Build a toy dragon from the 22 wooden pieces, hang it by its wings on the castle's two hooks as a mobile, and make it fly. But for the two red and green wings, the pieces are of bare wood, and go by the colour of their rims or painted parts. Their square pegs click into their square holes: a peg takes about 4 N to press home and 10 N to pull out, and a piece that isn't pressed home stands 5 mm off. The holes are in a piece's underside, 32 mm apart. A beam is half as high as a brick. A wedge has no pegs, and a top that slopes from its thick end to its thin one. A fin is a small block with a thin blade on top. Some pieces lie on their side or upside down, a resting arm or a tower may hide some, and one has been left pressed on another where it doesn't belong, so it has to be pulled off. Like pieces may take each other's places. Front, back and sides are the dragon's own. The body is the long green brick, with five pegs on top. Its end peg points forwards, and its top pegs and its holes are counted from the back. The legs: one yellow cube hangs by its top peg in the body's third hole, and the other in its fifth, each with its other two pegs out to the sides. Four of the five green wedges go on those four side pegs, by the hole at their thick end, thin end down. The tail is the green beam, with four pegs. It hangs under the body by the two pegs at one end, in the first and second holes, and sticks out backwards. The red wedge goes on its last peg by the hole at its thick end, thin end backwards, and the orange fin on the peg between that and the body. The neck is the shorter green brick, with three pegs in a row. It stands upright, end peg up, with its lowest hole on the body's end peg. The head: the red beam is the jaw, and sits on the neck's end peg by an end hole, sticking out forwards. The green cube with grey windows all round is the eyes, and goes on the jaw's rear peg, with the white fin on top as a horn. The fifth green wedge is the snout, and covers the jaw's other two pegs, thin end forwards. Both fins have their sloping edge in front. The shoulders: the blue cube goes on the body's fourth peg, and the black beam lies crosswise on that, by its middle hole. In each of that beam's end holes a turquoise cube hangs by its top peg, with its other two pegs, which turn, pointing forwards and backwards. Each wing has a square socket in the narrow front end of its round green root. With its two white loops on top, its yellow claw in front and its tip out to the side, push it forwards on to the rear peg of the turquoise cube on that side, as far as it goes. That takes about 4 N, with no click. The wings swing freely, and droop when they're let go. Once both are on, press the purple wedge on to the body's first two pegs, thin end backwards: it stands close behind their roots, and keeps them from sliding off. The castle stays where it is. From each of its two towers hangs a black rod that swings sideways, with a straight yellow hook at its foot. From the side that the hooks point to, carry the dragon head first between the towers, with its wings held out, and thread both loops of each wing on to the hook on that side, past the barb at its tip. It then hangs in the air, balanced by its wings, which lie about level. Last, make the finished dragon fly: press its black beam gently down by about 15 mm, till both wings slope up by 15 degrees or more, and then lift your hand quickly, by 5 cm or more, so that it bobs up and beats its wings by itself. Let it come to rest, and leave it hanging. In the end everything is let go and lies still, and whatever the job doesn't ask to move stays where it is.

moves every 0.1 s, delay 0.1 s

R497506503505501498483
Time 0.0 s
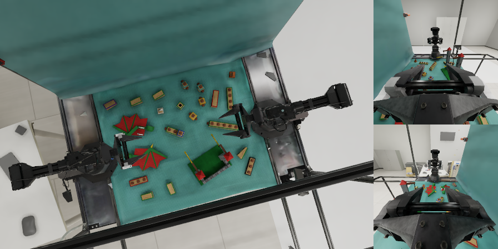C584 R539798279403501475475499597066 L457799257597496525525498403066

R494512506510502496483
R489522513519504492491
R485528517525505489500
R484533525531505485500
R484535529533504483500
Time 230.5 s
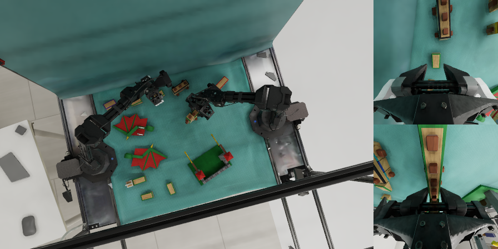C584 R516863304480596479575501434031 L464861329523596514549501413049

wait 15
R500501500
hold
R500503500
R500504499
R501504500
R501504499
R501504499
R501504500
R502504499
R502504499
R501503500
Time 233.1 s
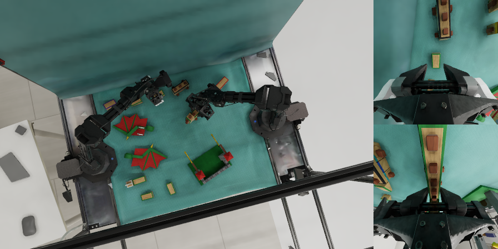C584 R516864304480596479575502434031 L464861329523596514549501413049

hold
hold
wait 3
R499503500501499498490
R499505501502499497490
R500506500503499497490
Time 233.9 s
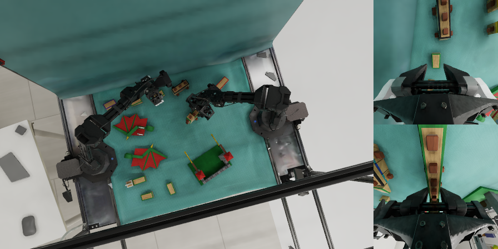C584 R516865304482596480576501434031 L464861329523596514549501413049

R501508499503499496490
R501507500503499496490
R502508499503499496490
R503509499502499496490
R503509499502500497490
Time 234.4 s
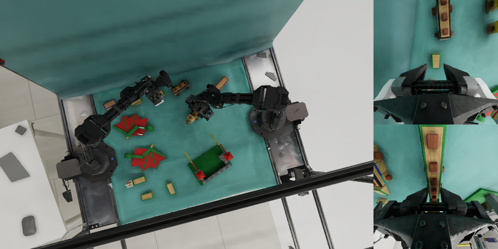C584 R517866304485597483576500435031 L464861329523596514549501413049

R503509499501500497490
R503510499501499497490
R500506500499500500490
R498503499497500503490
R497502500497500503490
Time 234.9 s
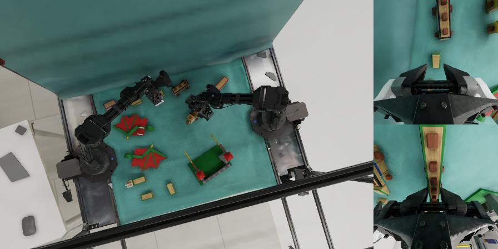C584 R517866304484597482576500435031 L464861329523596514549501413049

R497501500
R498502501
R499501501
hold
R499502501
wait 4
L503509501
L507518502
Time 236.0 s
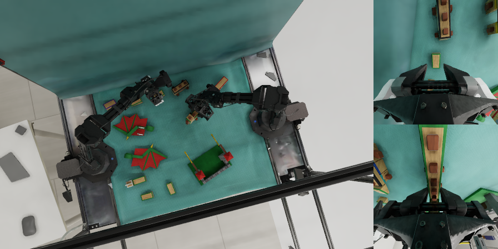C584 R516866304483597481576501435031 L464862330523596514549501413049

L509524503
L510525503
L510521504
L509515503
L506507503
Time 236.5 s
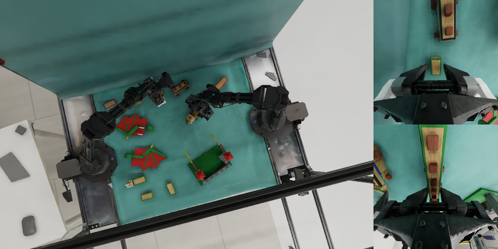C584 R516866304483597481576501435031 L466872330522597513549500413049

L505502502
L504499502
L504498502
L504498501
L503498501
L504498500
L502499500
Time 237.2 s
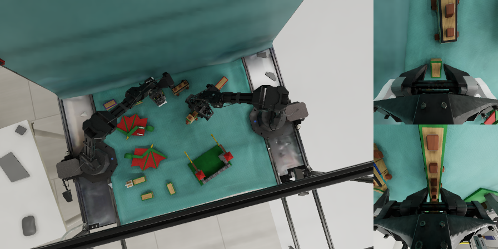C584 R516866304483597481576501435031 L467873331523596514549501413049

hold
hold
hold
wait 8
L500500500500500500460
L500500501499500500460
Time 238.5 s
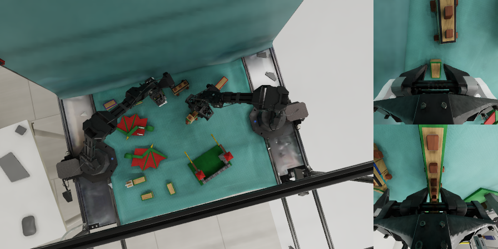C584 R516866304483597481576501435031 L468873331523596514549501413036

L500501500499501500465
L499500500500501500470
L499500501500500500470
L499501500500500500470
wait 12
R499493501
R500485500
R501479501495507498490
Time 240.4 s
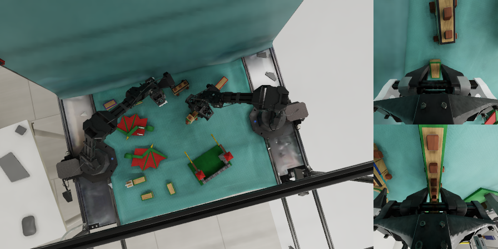C584 R517866303484597480577499436031 L468873331524596513548501412031

R499472502491514497490
R497475505486520496490
R497480506484522495490
R496484506483523494490
R496488504482523493490
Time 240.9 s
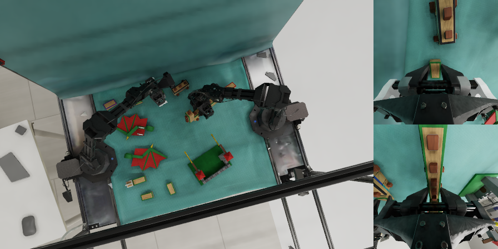C584 R519860303487593465557478421031 L468873331524596514548501412031

R494490504482523493490
R493489505481523493490
R493489505480523493490
R492488505480523493490
R492488505480523493490
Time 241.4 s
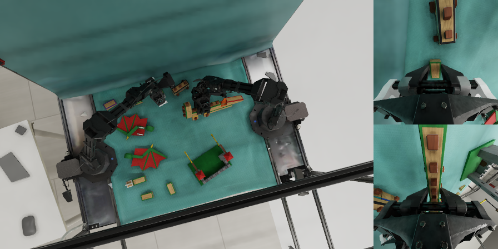C584 R518858304483582445525450417031 L468873331524596513548500412031

R492487505480523494490
R493488504479523493490 L500490501
R494490503479523493490 L500482501
R497493501478523492490 L510467497501495497490
R498494501478523491490 L521454495503491492490
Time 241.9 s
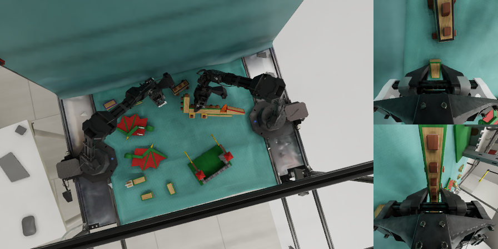C584 R515854305469566432494427432031 L467870329522597511550499413031

R497494502478523491490 L538448486504485485490
R497494503478523491490 L550448475504480480490
R497494505479523491490 L553451468502479478490
R497494507479523491490 L551452464499480477490
R498494507480521492490 L543455465497482477490
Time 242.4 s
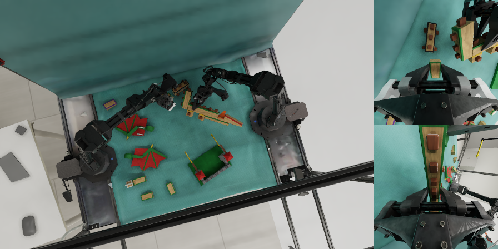C584 R513853307453551428466414462031 L485851319540589522572484432031

R497494507481519493490 L537458468497483478490
R498495507484516494490 L532471475497487482490
R499495506486513495490 L530482479497490485490
R499495505489509497490 L522494489499494491490
R500495503491507497490 L517501495500498495490
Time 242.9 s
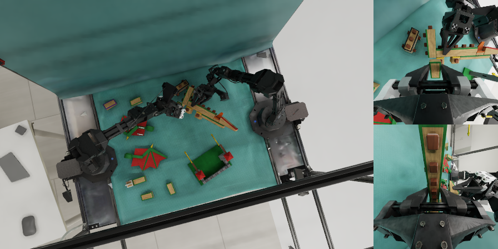C584 R512853310442542430454412486031 L497842308555579526578462450031

R500495502492506498490 L511502499
R500495502493505498490 L508502500
R500496502494504498490 L506500501
R500496501496503499490 L506499501
R500496500496502499490 L506499501
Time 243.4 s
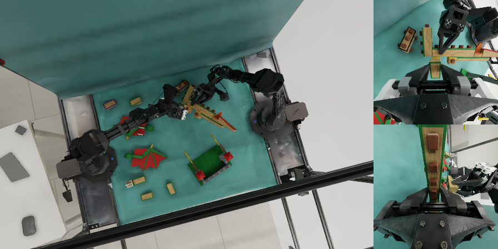C584 R512852310440540431452413492031 L498843307556578526577461450031

R500496500496502499490 L506499501
R500496501497502499490 L505499500
R501497501497501500490 L505497501
R501497500 L504496501
R500497500 L503497502
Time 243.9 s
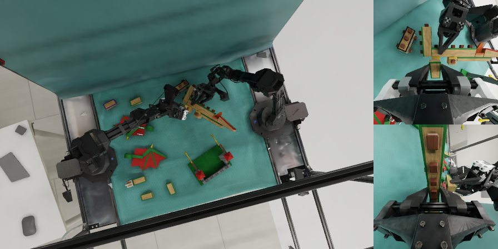C584 R512851310439538430452413495031 L499843307557578527577461450031

hold
hold
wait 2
L503504500
L506507500
L506507499
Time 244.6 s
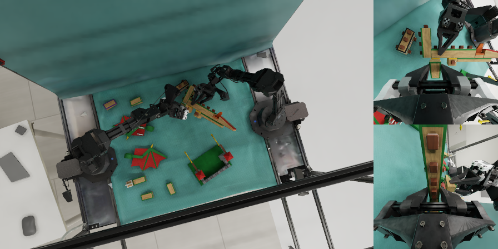C584 R512851310439537430452413496031 L500844307557578527577461449031

L503505500
L501503500
hold
hold
hold
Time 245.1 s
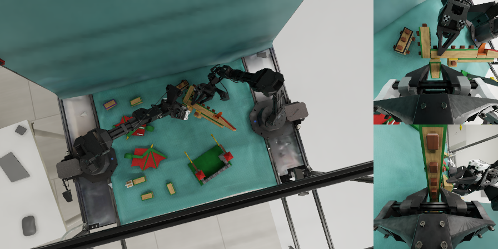C584 R512851310439537430452413496031 L502845307557578527577461449031

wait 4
L500501500
L500503500
L500505500
L502505499
L501504500
L501503498
hold
L500502499
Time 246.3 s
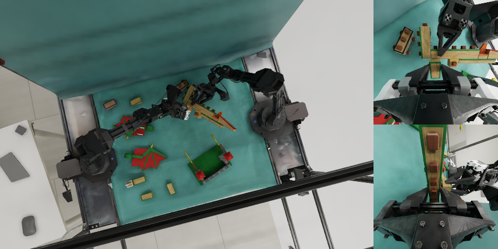C584 R512851310439538430451413495031 L502847308557577527577461449031

hold
hold
hold
L500502499
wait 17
R500500501 L500501498
R500500502 L501501497501501500490
R499500503 L502501496500502499490
R499499504 L501502495
R499499504 L500502496
R498498505 L500502496
R498499505 L500501496
R498498505 L500502497
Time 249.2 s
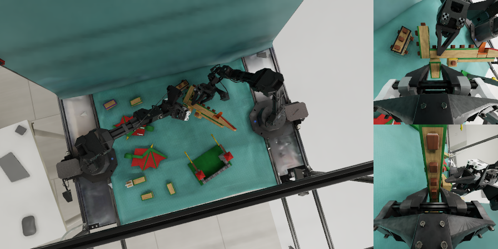C584 R512852310440538430451413495031 L502847307558577526576460448031

R499498503 L499502498
R499498500 L500501501
R499497500
R499498500 L499502500
R499497500
R499498500
R499498500
R499497500
R499498500
R499498500
R499498500
R499498500
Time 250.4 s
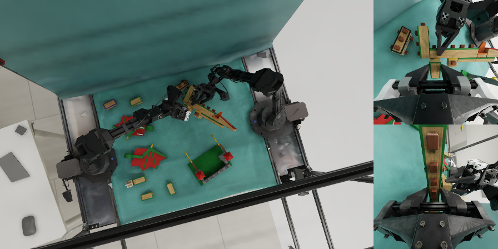C584 R512852310439538430451413496031 L502847307558577526576460448031

R499498500
R499497501
R499497501 L498497500
R500498501 L496494500
R499498500 L495494501
R500498500 L495494501
L496497500
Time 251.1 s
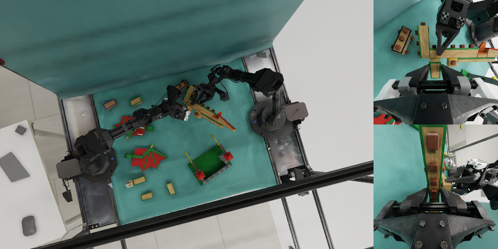C584 R512852310439537430451413496031 L502847307558577526576461448031

L498497500
L498498500
L497499501
L497499501
L497499501
L498498501
L498499500
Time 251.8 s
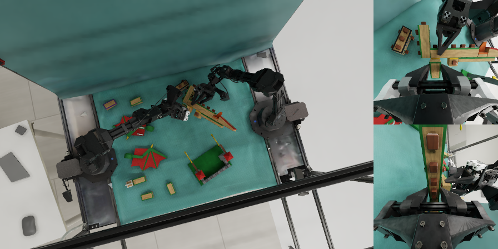C584 R512851310439537430452412495031 L502847307558577526576460448031

R501502500 L499497501
R501502501 L499498501
R501502501 L499498501
R501503501 L499498501
R501503501 L499498501
R501502501
R500502501
R501502501
R500502502
hold
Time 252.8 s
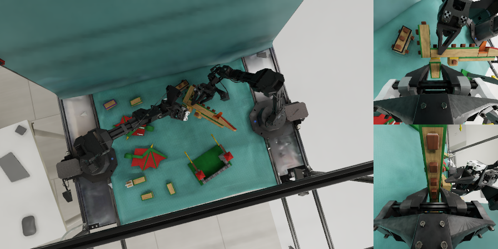C584 R512851311439537430452412495031 L501846306558577525576460448031

hold
R499501497
R499501498
R499501498 L500498501
R500501498 L499497501
L500498501
L502500500
L501500500
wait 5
L501501501
L501502501
L501502501
L501502501
L501502500
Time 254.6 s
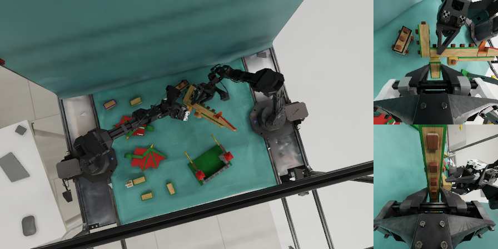C584 R512851311439537430452413496031 L501846307558577526576460448031

L501502500
L501502500
L501502500
L501502500
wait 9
L498497500
L496492501
L496493502
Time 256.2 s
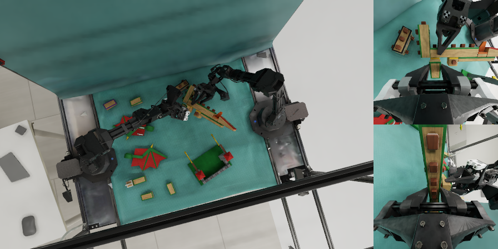C584 R512851311439538430452413495031 L502847307558577525576461448031

L497493503
L499493503
L500494503
L500495503
L500495503
L499496503
L499496503
L500496502
L500496502
L499496503
L500496502
L500497502
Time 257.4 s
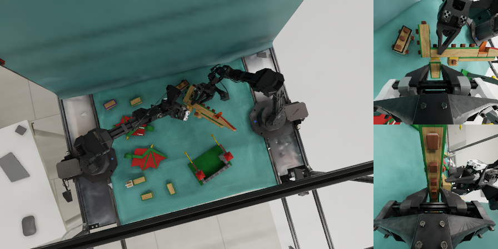C584 R512851311439537430452413496031 L501846307558578525576461448031

L500496501
L500497500
L500497500
hold
hold
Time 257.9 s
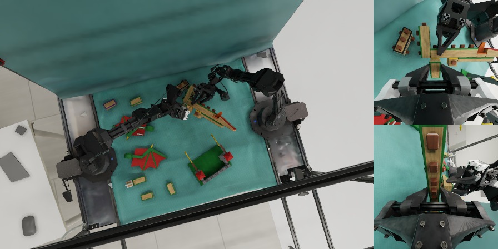C584 R512851311439537430452413496031 L501845307558577526576460448031

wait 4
L500502500
L501502500
L502503501
L503505500
L502505500
L502506499
L501506500
L501506499
L501507499
L501507499
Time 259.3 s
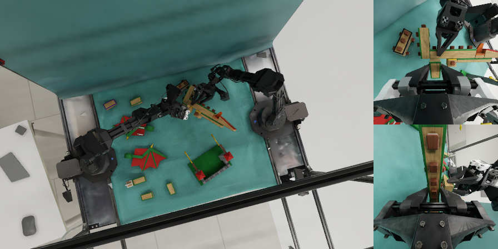C584 R512851311439537430452413496031 L502845308558577526576460448031

L501504499
L501502499
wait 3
L500502500
L501503500
L502501501
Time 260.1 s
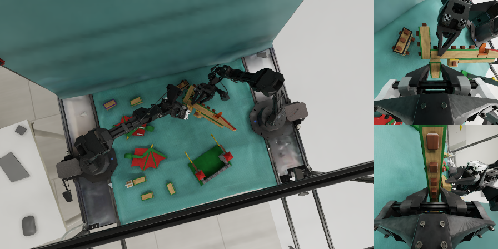C584 R512851310439537430452413495031 L502846308558577526576460448031

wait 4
L500502499
hold
hold
L497496500
L495490500
L493488498
L492486496501501499490
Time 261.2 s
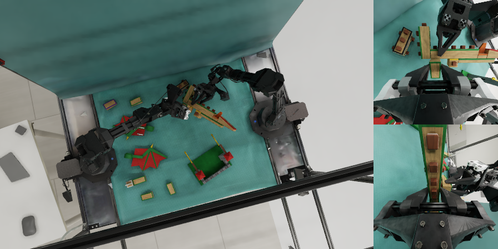C584 R512851311438537431452413496031 L502846308557578525576461448031

L494487498
L494491499
L495494500
L495494500
L495495500
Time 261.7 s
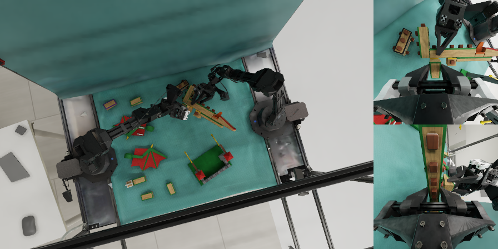C584 R512851311438537431452413496031 L501844307558577525575461447031

L495494500
L496495501
L497497501
L498500500
hold
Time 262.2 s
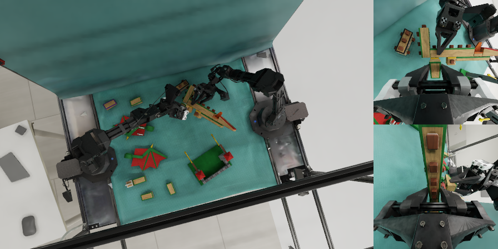C584 R512851311439537430452413496031 L500843307559577526575460447031

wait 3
L502504500
L503508500
L503509500
L503511499
L502510498
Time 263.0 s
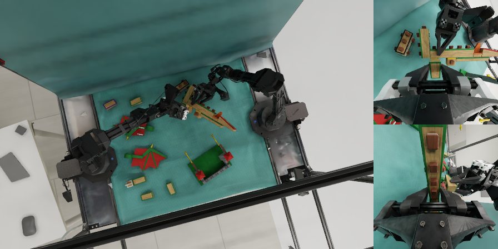C584 R512851311439537430452413496031 L501843308560576527575460447031

L502510498
L501509498
L501509499
L501510498
L501507498
L501503498
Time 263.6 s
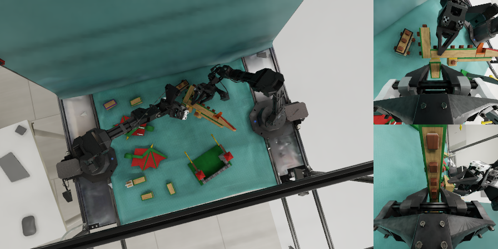C584 R512851311439537430452413496031 L501845308559577526575460447031

L501502499
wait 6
L501500500
hold
hold
hold
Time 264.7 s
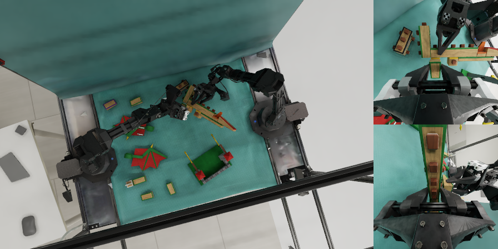C584 R512851311439537430452413496031 L501846307559577526575460447031

hold
L502500501
L502501501
L503502501
L504502501
L503500501
L502500500
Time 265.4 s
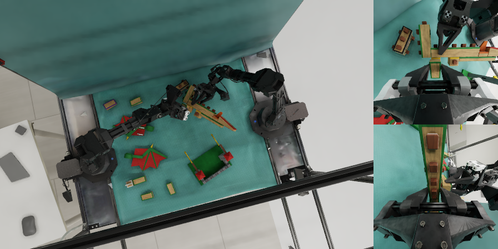C584 R512852311439538430451413495031 L501847307558577526575461447031

L503499500
L502499500
L503498500
L502499500
L502499500
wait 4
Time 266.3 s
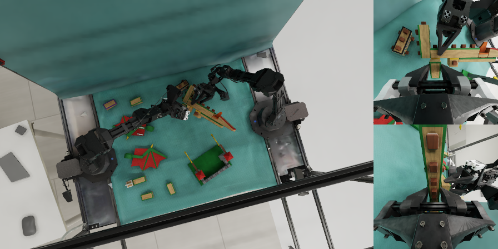C584 R512851311438537431452412496031 L502847307558577526575461447031

L498495501
L495494501
L497492500
L499491501
L499493502
L501494501
L500494502
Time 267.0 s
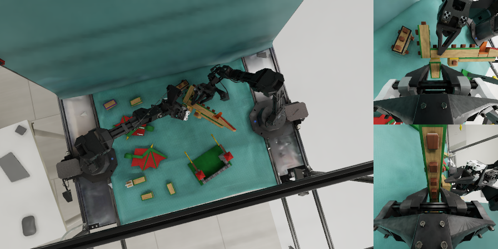C584 R512851310439537430452413496031 L502847307558578525575461447031

L500494502
L500494501
L500494501
L500494501
L500495501
L499495502
L499495502
L499497502
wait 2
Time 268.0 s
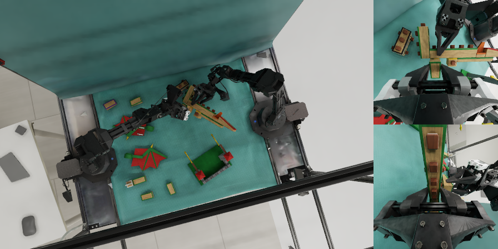C584 R512851310439537430452413495031 L502845307559577525575460447031

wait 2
L499501501
L498502501
L498501502
L498500502
L498501502
L498501501
L498501501
L498501501
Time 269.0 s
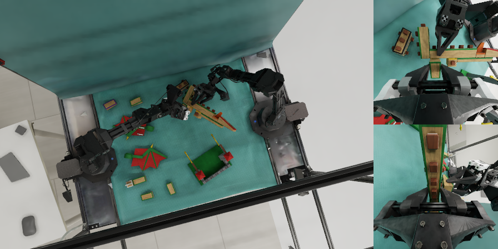C584 R512851310439537430452413495031 L502845307559577526575460447031

L499502501
L499502500
L499502499
L499502499
L499502499
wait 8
L500500499
L500501498
L500501498
hold
hold
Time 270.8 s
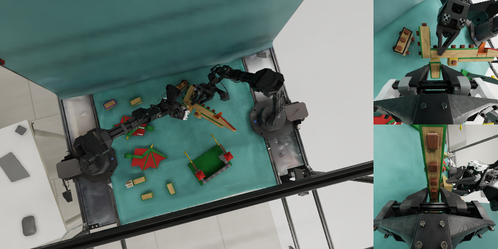C584 R512851310439537430452413496031 L501846307558577526575460448031

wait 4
L502500499
L502501499
L502502500
L503504500
L503504500
L502505500
L502505500
